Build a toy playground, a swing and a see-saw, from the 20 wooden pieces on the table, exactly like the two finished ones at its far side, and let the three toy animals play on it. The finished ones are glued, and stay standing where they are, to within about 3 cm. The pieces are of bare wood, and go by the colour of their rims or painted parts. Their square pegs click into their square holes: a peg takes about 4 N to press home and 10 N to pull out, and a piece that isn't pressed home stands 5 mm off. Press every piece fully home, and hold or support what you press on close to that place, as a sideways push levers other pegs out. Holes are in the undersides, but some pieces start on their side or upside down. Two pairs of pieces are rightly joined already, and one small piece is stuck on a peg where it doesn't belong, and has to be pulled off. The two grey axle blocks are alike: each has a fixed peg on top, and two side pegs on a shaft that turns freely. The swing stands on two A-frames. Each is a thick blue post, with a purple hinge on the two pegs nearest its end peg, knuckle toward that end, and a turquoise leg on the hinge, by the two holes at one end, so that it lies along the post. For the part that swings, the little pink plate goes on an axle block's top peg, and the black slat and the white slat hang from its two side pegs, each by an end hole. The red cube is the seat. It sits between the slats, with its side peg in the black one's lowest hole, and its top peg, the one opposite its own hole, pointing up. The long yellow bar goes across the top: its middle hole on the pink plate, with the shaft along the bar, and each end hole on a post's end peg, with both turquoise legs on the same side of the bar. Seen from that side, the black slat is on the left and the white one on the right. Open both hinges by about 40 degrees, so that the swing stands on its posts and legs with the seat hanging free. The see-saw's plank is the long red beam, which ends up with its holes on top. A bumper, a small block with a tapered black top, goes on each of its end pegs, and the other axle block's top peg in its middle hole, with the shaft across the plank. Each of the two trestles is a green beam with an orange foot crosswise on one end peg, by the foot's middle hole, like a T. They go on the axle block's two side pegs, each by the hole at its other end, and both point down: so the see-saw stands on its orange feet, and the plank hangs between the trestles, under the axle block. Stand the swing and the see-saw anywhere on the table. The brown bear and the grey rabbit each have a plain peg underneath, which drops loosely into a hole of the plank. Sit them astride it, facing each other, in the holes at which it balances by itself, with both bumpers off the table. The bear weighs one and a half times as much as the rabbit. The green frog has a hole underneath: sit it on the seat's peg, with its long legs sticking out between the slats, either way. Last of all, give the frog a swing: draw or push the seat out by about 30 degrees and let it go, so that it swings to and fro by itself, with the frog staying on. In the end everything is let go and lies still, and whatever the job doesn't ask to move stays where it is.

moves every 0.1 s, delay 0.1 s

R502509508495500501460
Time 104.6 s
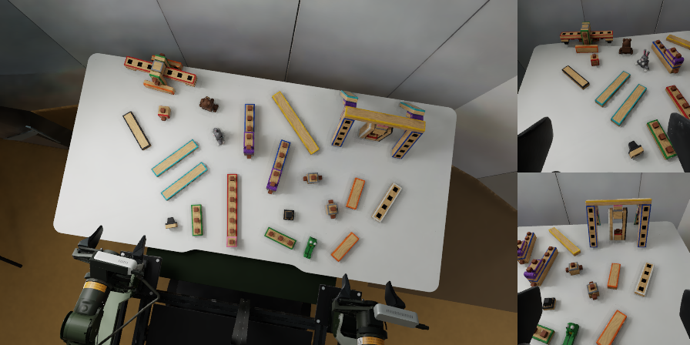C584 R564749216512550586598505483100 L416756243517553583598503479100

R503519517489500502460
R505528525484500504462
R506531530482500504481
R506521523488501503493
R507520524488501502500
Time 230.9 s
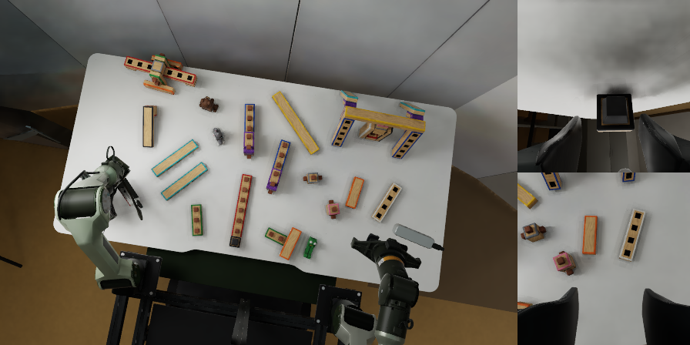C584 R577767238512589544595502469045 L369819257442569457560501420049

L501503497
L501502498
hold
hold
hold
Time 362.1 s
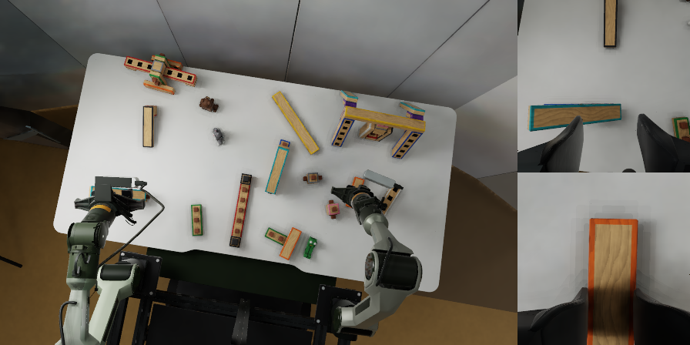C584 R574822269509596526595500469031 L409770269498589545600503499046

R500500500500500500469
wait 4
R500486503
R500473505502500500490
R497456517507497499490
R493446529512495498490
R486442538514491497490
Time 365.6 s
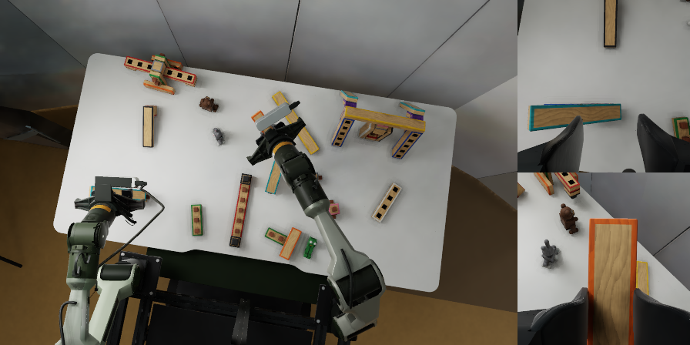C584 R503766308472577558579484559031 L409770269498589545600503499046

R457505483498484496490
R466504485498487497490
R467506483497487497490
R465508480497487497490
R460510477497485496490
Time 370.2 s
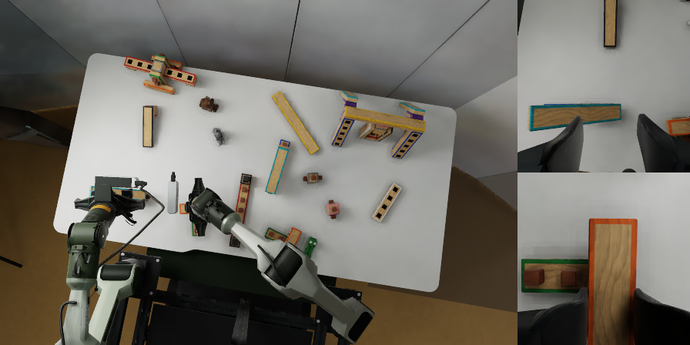C584 R452813257473596498494500600031 L409770269498589545600503499046

hold
R499501499
R499503497
R498504497
R498505498
R497503500
R498503501
R499503500
R499503500
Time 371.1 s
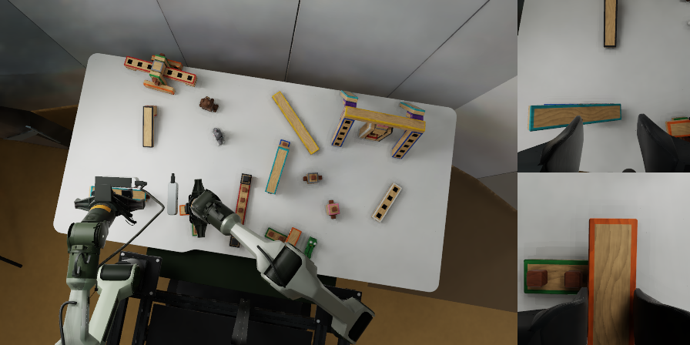C584 R452814256473596498493500600031 L409770269498589545600503499046

R499503500
R498503501
R498502500
R499502500
hold
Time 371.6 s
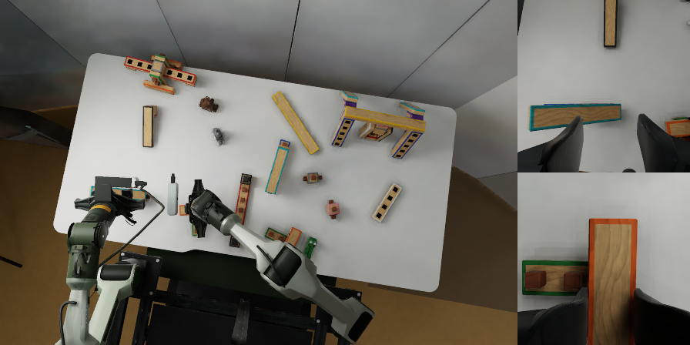C584 R452814256473596498493500600031 L409770269498589545600503499046

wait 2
R500501500
R499501500
R499502500
R499502500
R499502500
hold
R499501500
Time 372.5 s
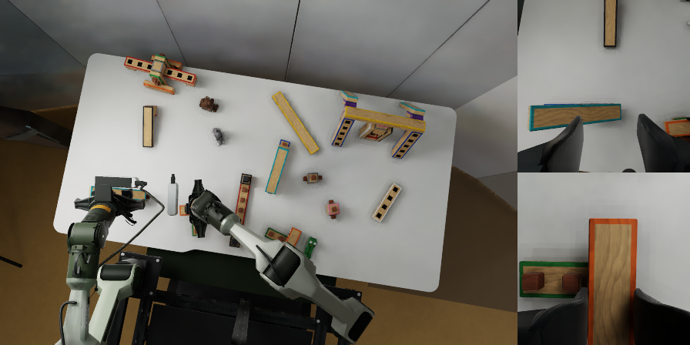C584 R452815256473596498493500600031 L409770269498589545600503499046

R500502500
R500503500
R500504500
R500503500
R501502500
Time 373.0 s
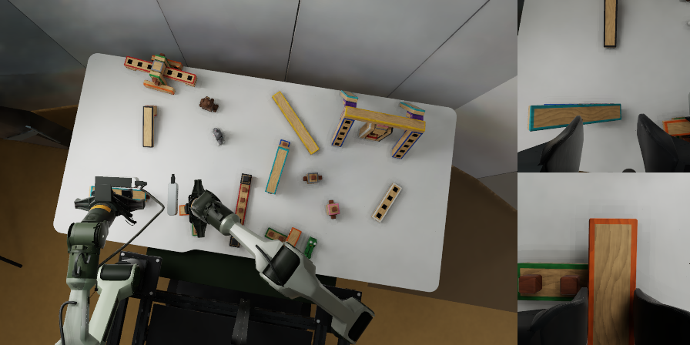C584 R451816256473596499493500600031 L409770269498589545600503499046

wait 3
R502503499499500499490
R503507499
R503509498499500498490
R504511498
R505514497499500497490
R506517497498499497490
R506516496498499497490
R506514497498499497490
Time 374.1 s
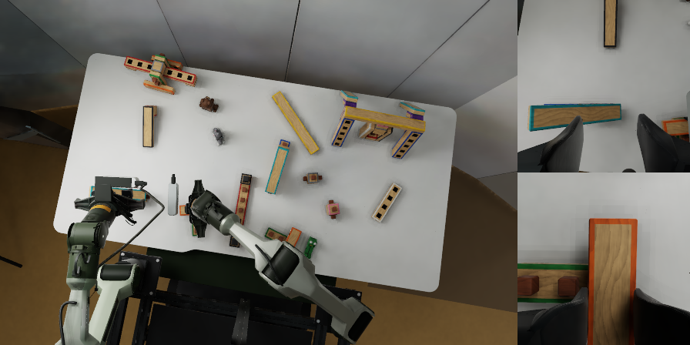C584 R451818256473596498494500600031 L409770269498589545600503499046

R506513497498499497490
R506513497498499497490
R503504499499500499490
R500497501500500500490
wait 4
R501494501 L505504501498497495500
R501488500 L510508502495494491500
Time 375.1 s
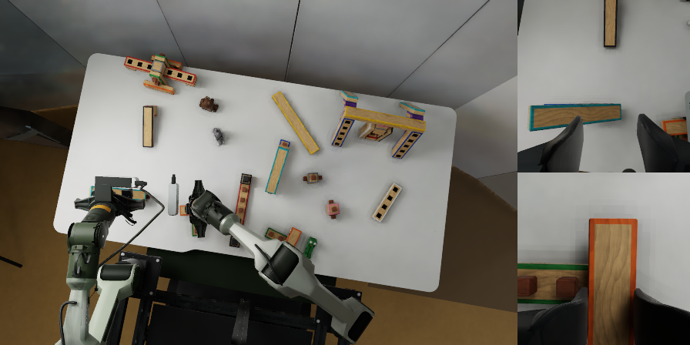C584 R451818256473596498494500600031 L409770269499589545600502499046

R503482505501501500490 L516511503492490486500
R505477509501503501490 L520513503490487483500
R510476520503506502490 L522513503489485481500
R514478529505508503490 L523512503489485481500
R519482536506510503490 L523512503488485481500
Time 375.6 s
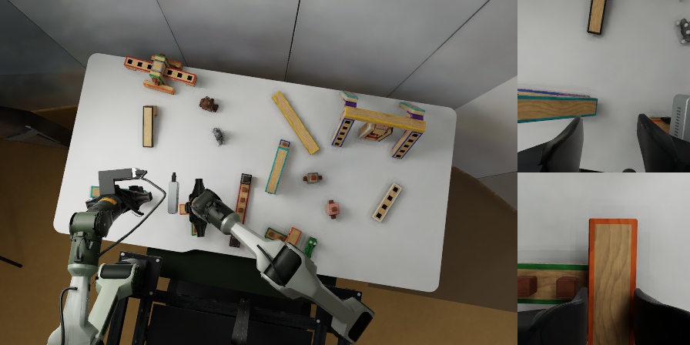C584 R453813258472596500498500600031 L417776269512593534597482516046

R521486538506511503490 L522512503487484482500
R521488537506511503490 L521511503487484483500
R521488536506510503490 L521511502486484484500
R519488532506509503490 L521510502486484484500
R517489529506508502490 L521510502485484484500
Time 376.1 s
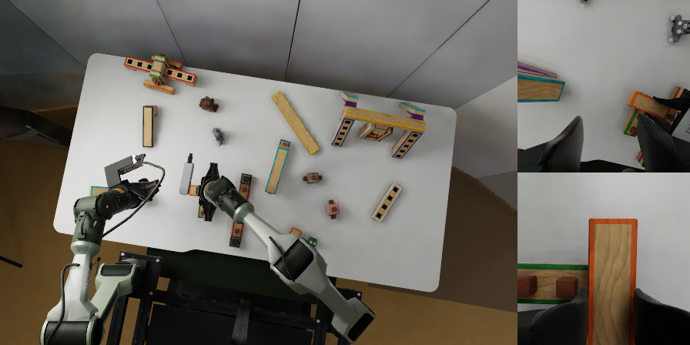C584 R460811270470595508511496599031 L424782269526594521587468538046

R511490520505505502490 L521510502485483485500
R506492512504503501490 L520510503484483485500
R502493507503501501490 L519510504484483486500
R501493505503500501490 L520510504484484486500
R500493505503500501490 L520509504484483486500
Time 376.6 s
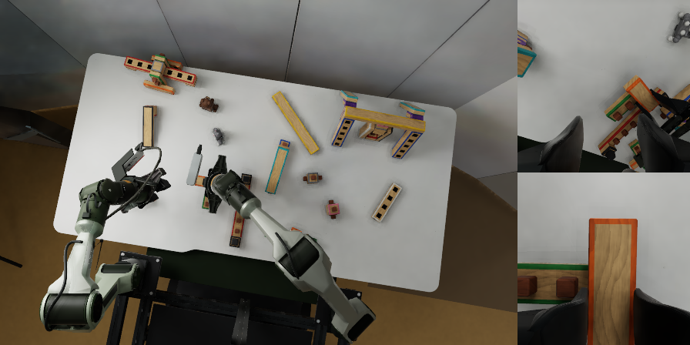C584 R464810276470595512518493598031 L433789270541591508567464565046

R501493505503500501490 L519509505484483487500
R500493504 L518508507483483487500
R501496503 L518508508483483487500
R501498501 L518508509483483488500
L518508510483483488500
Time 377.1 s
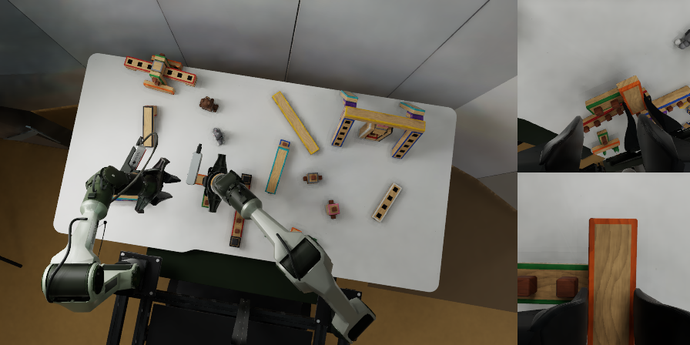C584 R464808277469594514517491598031 L439793271553585500546471584046

L518508513483483488500
L518508514484483488500
L513504510489488491500
L512504507492492494500
L511505505495495496500
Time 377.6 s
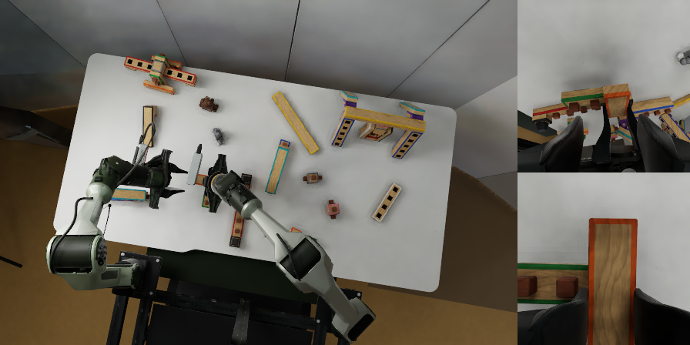C584 R464808276469594514517491598031 L445798275564577497523486596046

L511506504496496497500
L510506504498497497500
L509505505498497498500
L508505504498498498500
L508506503498498498500
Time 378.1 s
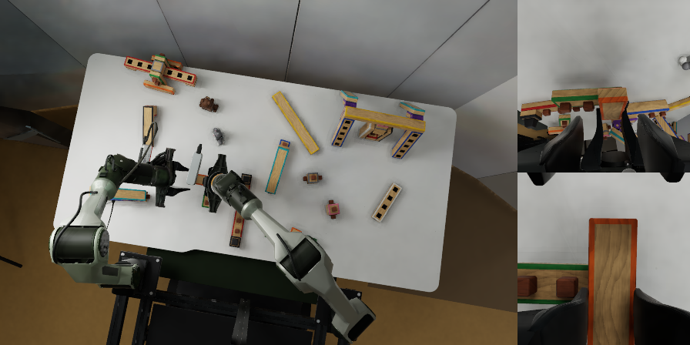C584 R464808276469594514517491598031 L449801276566575496518490598046

L508505504499498498500
L506503504
L504501503
L503500502
L502500501
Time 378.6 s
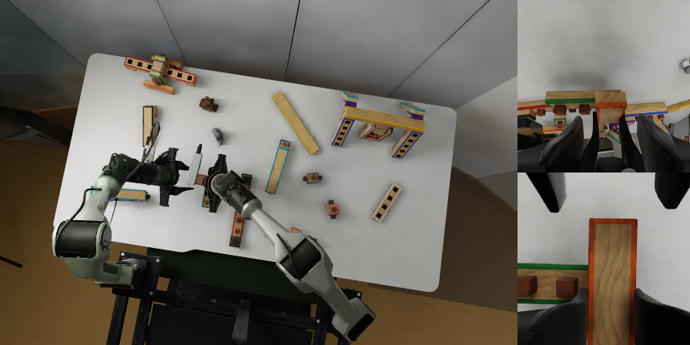C584 R464808276469594514517491598031 L450803277567574496516491598046

L502500501
L501499501
hold
hold
L505504500
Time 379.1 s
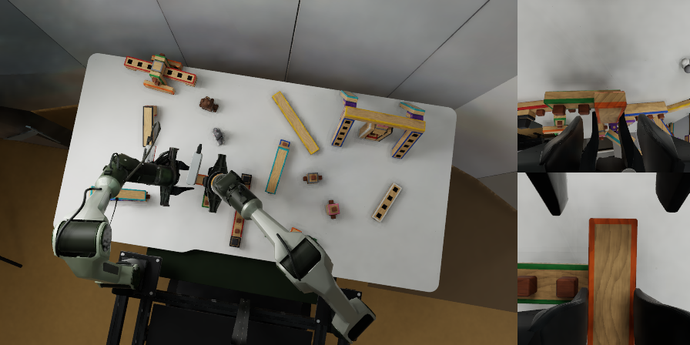C584 R464808276469594514517491598031 L451803277567574496516491598046

L509509500
L508508500
L507509500
L507509499
L507510498499500499500
